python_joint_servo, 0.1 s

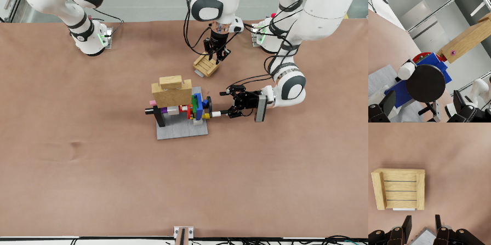R joints 46 48 41 -80 -42 113 -43, 202 162 128, 13 -4 -99, 65 76 5, 40. L joints -27 29 13 -135 -111 92 105, 462 165 169, 11 -99 0, -56 -6 83, 89. Camera 827 30 932, -34 -2 -94, 0 100 -2
right.servo_j([0.811, 0.846, 0.716, -1.404, -0.725, 1.979, -0.742])
right.gripper.move(0.040)
left.servo_j([-0.475, 0.499, 0.236, -2.348, -1.934, 1.597, 1.840])
left.gripper.move(0.089)

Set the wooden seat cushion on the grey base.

right.servo_j([0.816, 0.908, 0.728, -1.364, -0.684, 1.993, -0.724])
